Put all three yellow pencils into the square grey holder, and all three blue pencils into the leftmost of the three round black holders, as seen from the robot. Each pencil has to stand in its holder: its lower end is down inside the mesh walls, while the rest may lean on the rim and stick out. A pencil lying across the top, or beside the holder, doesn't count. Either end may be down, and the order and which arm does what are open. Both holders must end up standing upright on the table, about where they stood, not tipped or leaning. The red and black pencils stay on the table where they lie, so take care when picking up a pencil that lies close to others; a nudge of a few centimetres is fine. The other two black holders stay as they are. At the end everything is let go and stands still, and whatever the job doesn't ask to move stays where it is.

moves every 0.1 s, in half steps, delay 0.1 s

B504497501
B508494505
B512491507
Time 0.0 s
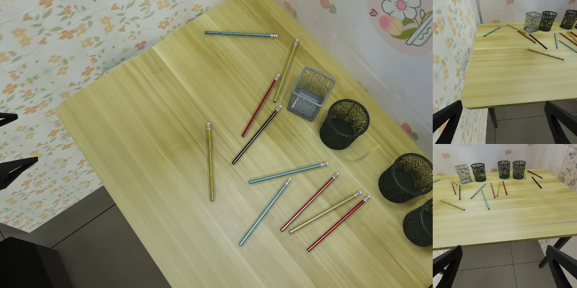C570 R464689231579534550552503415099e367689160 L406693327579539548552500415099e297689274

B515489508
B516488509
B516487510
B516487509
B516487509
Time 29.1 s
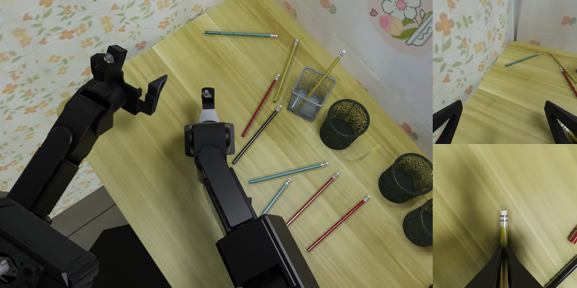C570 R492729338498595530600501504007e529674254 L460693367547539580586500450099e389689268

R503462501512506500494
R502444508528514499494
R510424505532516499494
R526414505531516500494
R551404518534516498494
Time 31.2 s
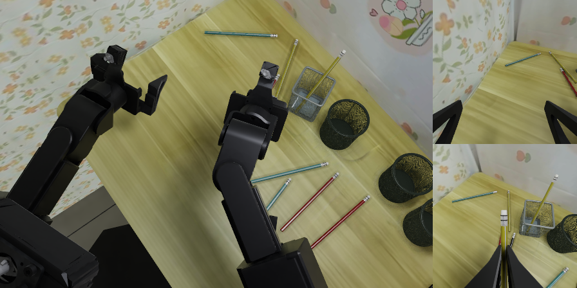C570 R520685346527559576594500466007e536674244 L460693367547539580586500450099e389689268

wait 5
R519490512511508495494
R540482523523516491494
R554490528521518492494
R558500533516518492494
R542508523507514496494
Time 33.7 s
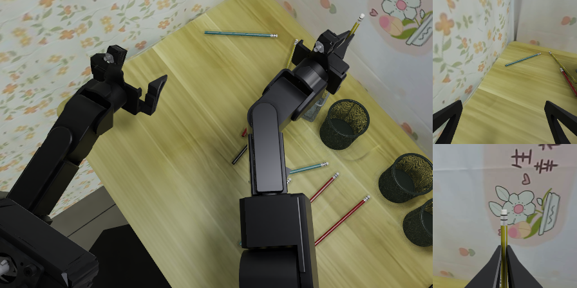C570 R558669368569495572572501431007e528671260 L460693367547539580586500450099e389689268

R497596495490502506494
R499586494491502505494
R501566497496500505494
R500564496494502506494
R500560493493502504494
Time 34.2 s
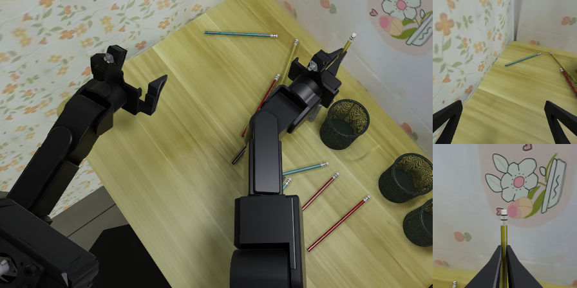C570 R558683367569496572572500430007e524672260 L460693366547539580586500450099e389689268

R495554496493500504494
R497542495493500504494
R498540497494502506494e506496506
R498536497496502505494e506494506
R494532501493498497494
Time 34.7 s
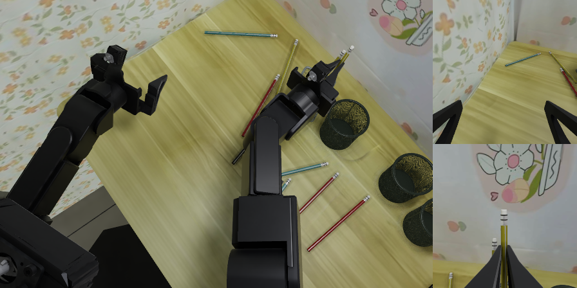C570 R558690366571499571571501429007e524673260 L460693366547539580586500450099e389689268

R497524502
R499528503
R499522503
R499516503497500502514
R496508505499498503514
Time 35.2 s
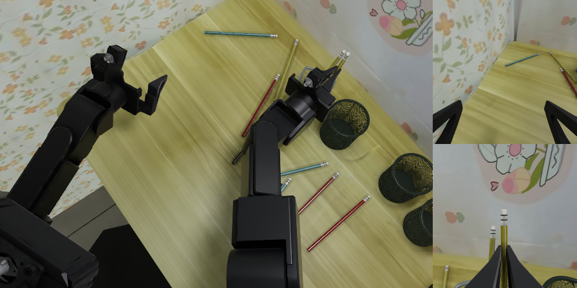C570 R558693365570499571571499430008e524673260 L460693366547539580586500450099e389689268

R496506505499498503511
R498506504
R498506504
R499504503
R499504503
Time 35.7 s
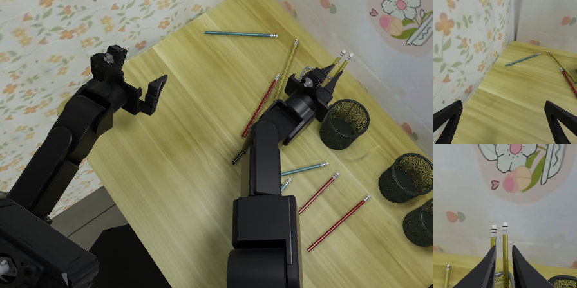C570 R558694365570500571571500430018e524672260 L460693366547539580586500450099e389689268

R498502504
R498502504
hold
hold
hold
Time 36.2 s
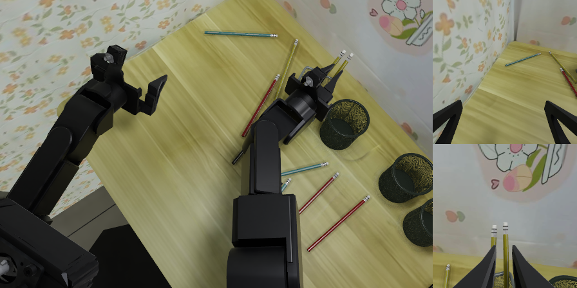C570 R558694366570500571571500430018e524673260 L460693366547539580586500450099e389689268

R486504481487498510511
R473504463476498522511
R456482447484494519506
R464490433484494519500
R475490452490496511500
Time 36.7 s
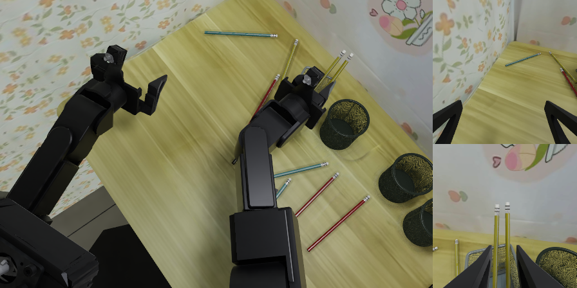C570 R551698357566528569572500431028e526675253 L460693367547539580586500450099e389689268

R475488455492496510500
R470500443483496518500
R477496451490494511500
R481502446487496510500
R475508436480498517500
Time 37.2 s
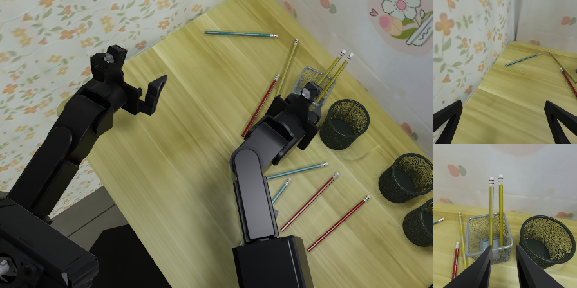C570 R546700346560547565573500432028e531677244 L460693366547539580586500450099e389689268

R476498454490496511500
R479502450488496512500
R474510438481496519500
R483502449488496512500
R484506447486496511500
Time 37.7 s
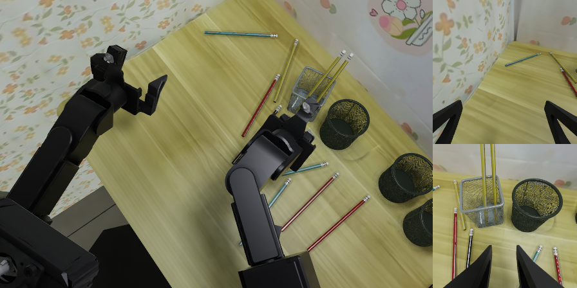C570 R540703334550565557575501434028e536677238 L460693367547539580586500450099e389689268

R474512438480496517500
R483506452487496510500
R485510448486496511500
R476518437480496517500e509504464
R486512450487498510500e505506466
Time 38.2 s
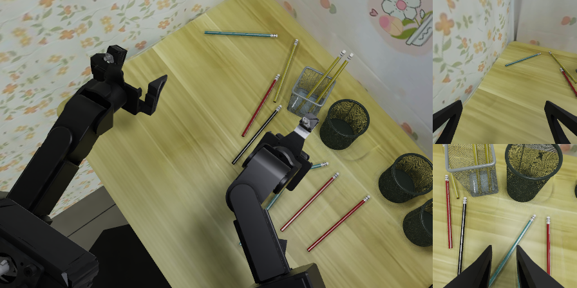C570 R534707322537581545577500436028e540676234 L460693367547539580586500450099e389689268

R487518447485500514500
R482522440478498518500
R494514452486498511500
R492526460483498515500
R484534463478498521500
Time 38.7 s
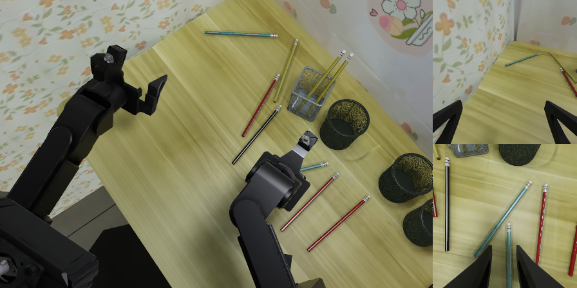C570 R529713311524592531578501438028e542676229 L460693367547539580586500450099e389689268

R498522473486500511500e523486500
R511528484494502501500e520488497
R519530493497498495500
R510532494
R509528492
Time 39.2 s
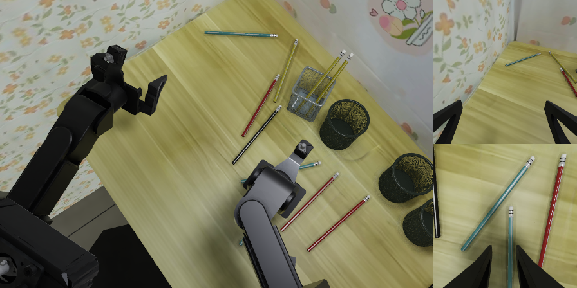C570 R529720309519595526579501439028e543675229 L460693367547539580586500450099e389689268

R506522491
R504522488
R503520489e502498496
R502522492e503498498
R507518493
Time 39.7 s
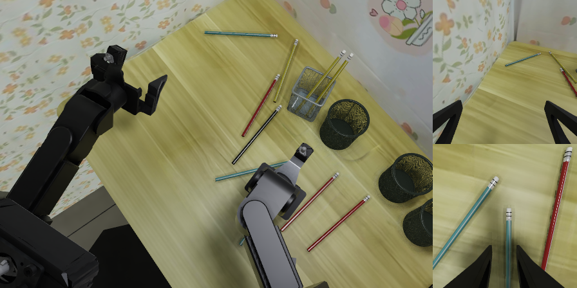C570 R528723308518595525579502438028e543675228 L460693367547539580586500450099e389689268

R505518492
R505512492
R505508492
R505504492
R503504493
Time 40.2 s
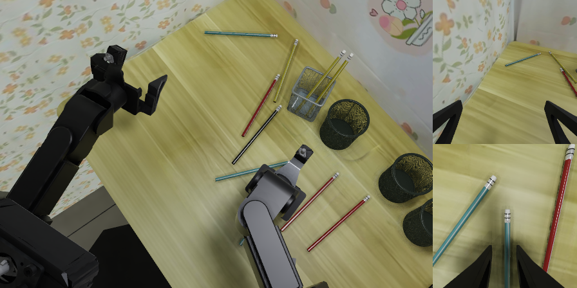C570 R529725308519595525579501438028e543675228 L460693367547539580586500450099e389689268

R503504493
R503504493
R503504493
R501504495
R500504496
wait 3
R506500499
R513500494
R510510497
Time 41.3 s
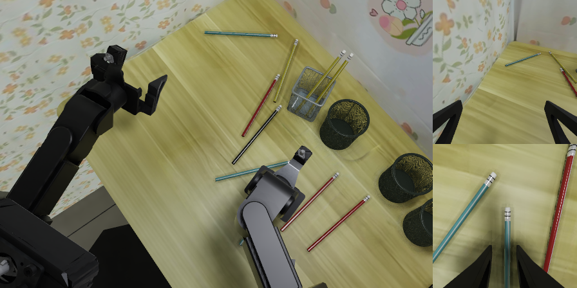C570 R529725308518595525579501439028e543675228 L460693367547539580586500450099e389689268

R511516495
R509520495
R505520497
R504516500
R507512500
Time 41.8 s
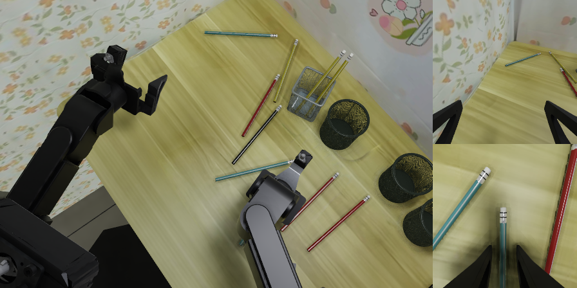C570 R530729307519595525579500439028e542676226 L460693367547539580586500450099e389689268

R504508500500504500471
R503508498500504500471
R501508497498502501485
R498508497498500501494
R500508496498502501494
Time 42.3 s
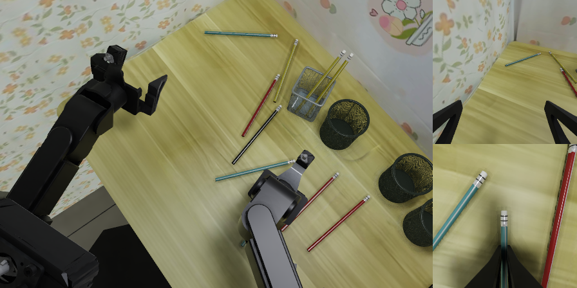C570 R531729307520595526579500438007e542676226 L460693366547539580586500450099e389689268

R500508496498502501494
R498494497
R497482499
R498460504511498491494
R503438512525498480494
R498412520530494480494
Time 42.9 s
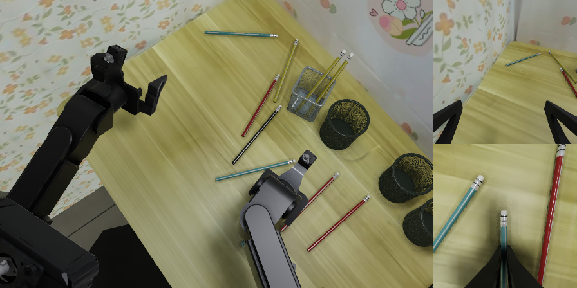C570 R532723308526592531577500436007e543676226 L460693366547539580586500449099e389689268

R507402519528494481494
R525390537531496479494
R534388547533496477494
R539388556535496476494
R541392552532496476494
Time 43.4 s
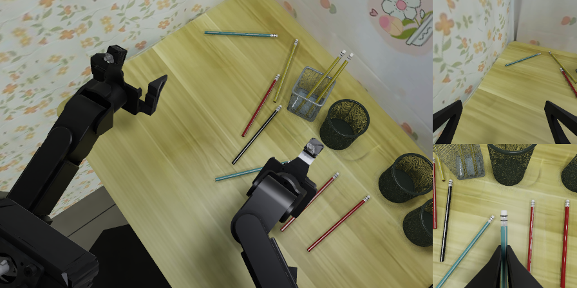C570 R539701316542574552578500437007e547673226 L460693366547539580586500449099e389689268

R545394550530496477494
R548390552532498476494e516486514
R530426531521500485494e506494506
R513462513512502497494
R500478507506498499494
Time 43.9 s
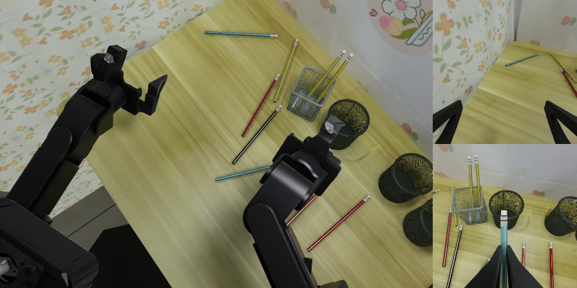C570 R546688322550561561578499437007e549671228 L460693366547539580586500450099e389689268

R499480505
R499480505
R497480507
R499484505
R501488506
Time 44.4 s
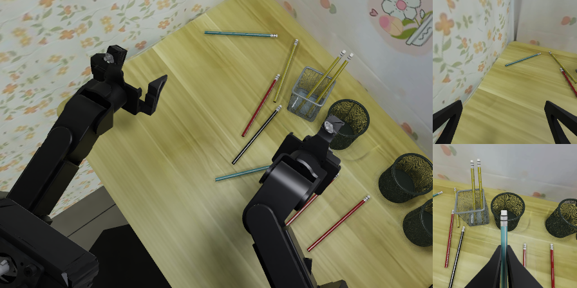C570 R545686322550560563578500438007e549671228 L460693366547539580586500450099e389689268

R502492503
R503496501
hold
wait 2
R520490521509502492494
R538480540518504484494
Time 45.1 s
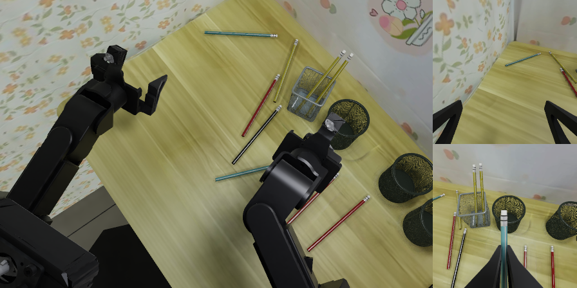C570 R546683324551555566579500439007e550670229 L460693366547539580586500450099e389689268

R553486545515508486494
R552494548512508488494
R549494543510508489494
R551496541508508490494
R551494546510506489494
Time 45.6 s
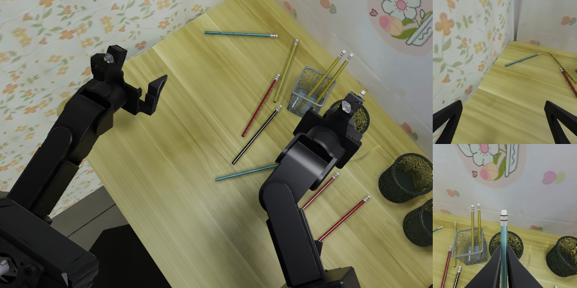C570 R558676336560537571577500436007e549670234 L460693366547539580586500450099e389689268

R549494543510508489494
R551496541508508490494
R551496546510506489494
R551496541508508490494e485500533
R550498540510510489494e481502535
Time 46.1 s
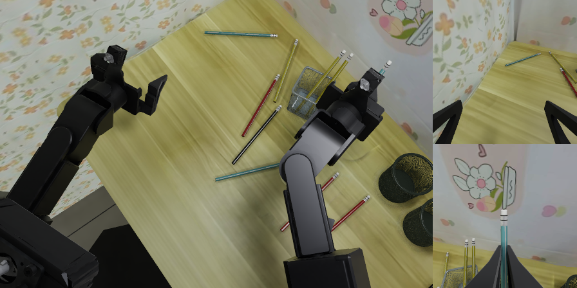C570 R569669347565520573575501433007e548668241 L460693366547539580586500450099e389689268

R549496543514510484494
R534526526505506492494
R519558505
R504584491494504501494
R495606489493502504494
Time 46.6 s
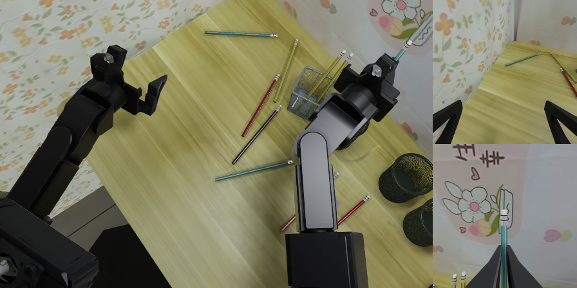C570 R576669353569505572572500431007e544669246 L460693366547539580586500450099e389689268

R493604488491502505494
R499588487491504505494
R501572490493502504494
R498568489493502504494
R495568489493502504494
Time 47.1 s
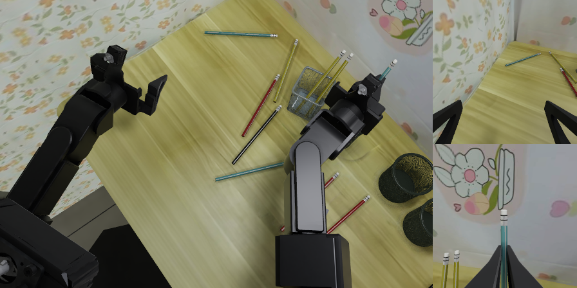C570 R575683353569507572572500431007e540672245 L460693366547539580586500450099e389689268

R495562489493502504494
R497550490493502504494
R498544492495502503494
R498542492
R497548490493502504494
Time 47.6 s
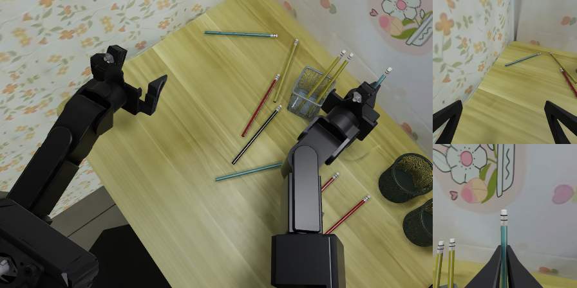C570 R575688353569507572572500431007e538673245 L460693366547539580586500450099e389689268

R495548489495502503494
R495548489495502503494
R495544489494500506494
R497534490494500506514
R499528491495502503514
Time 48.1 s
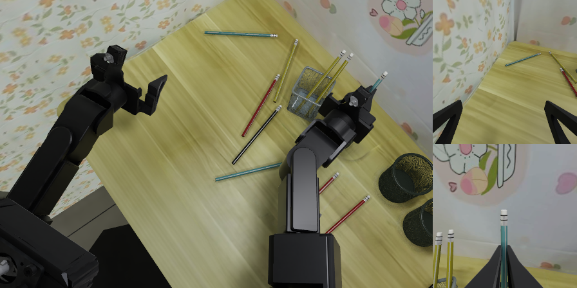C570 R574691352569508572572501431008e537674245 L460693366547539580586500450099e389689268

R499526491497502502511
R499526491
R499528491495502503500
R498524492
R496514498
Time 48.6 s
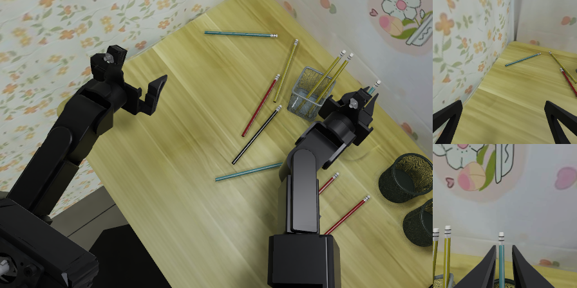C570 R574694351569509572572500431018e537674245 L460693366547539580586500450099e389689268

R497506499
hold
hold
hold
R484496482495496503511
R466490464491490508511
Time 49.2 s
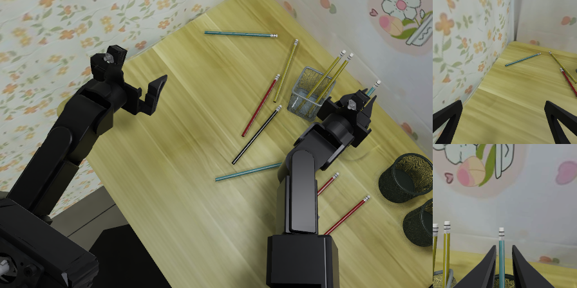C570 R573696350569515570571501430023e537675242 L460693367547539580586500450099e389689268

R454470451496486505507
R458458443497488499500
R452454447498488501500
R448460445499486503500
R453462442498488501500
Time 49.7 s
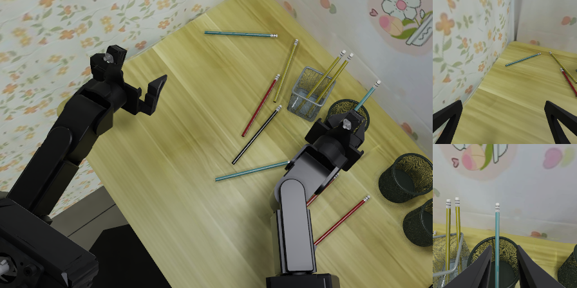C570 R564693336562525574576502435029e540677228 L460693367546539580586500450099e389689268

R462466434497488499500
R463468436498486501500
R468472433497488502500e511496426
R472474431497490502500e508494425
R480478459501492502500
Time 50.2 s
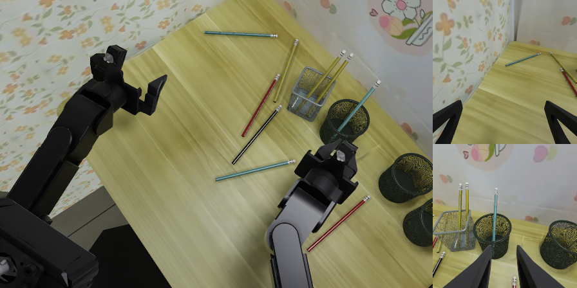C570 R555692319555534576581501441029e543676211 L460693367546539580586500450099e389689268

R496470458502494499500
R501474452498494501500
R497476445498494501500
R497484453498494501500
R494482471
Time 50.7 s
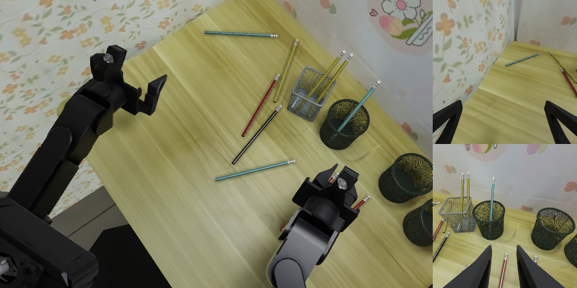C570 R554691308551538577583501444029e545673200 L460693367546539580586500450099e389689268

R499482475500496500500
R498484478498496501500
R499482479498496501500
R501484483498496501500
R501484486
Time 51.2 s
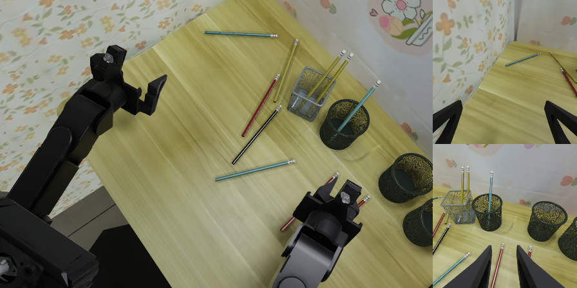C570 R554690303549541577584500446029e547671194 L460693367546539580586500450099e389689268

R501486483500496500500
R500488484498494501500
R502484487
R501484495
R497486499
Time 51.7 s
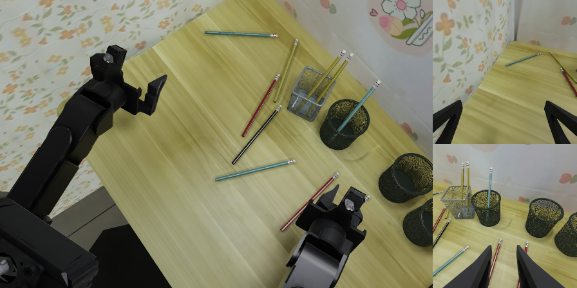C570 R555690300547543577585500448029e549669191 L460693367546539580586500450099e389689268

R497488499
R497488499
R497488499
R500490500
R502494499
hold
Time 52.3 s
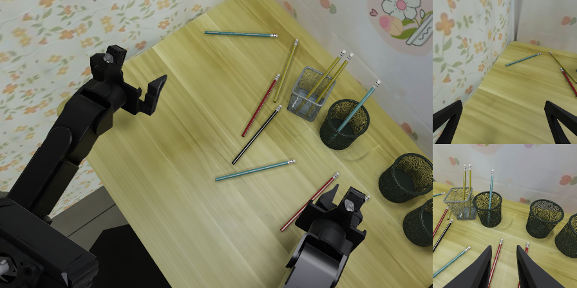C570 R554689300546542578586500449029e549668191 L460693367546539580586500450099e389689269

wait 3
B506498498
B511498497
B516497496
B519497495
B520497495
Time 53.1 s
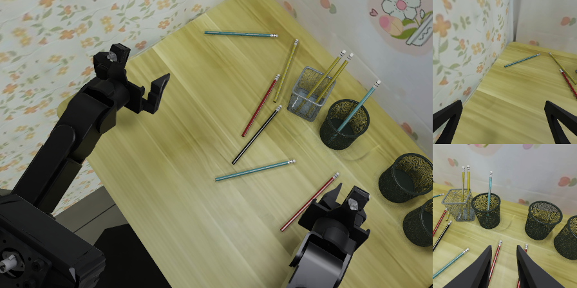C570 R557688301547542578585500448029e551668192 L462693368547539579586500449099e391689270

B521497495
B521497496
B521497496
B521497495
B520498495
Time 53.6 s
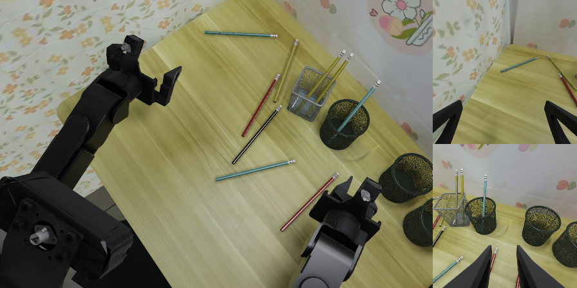C570 R562688304548542577585500447029e555668195 L468693373548539579585500448099e396689276

B520498495
B520498495
B520498495
B520497495
B520497495
